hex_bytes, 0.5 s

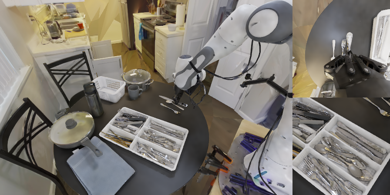R 203 681 761, -2 100 1, -60 0 -80, 11. Camera 793, -2 64 77, 100 2 0

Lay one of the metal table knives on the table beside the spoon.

67A30D97E80B8018A9FFF
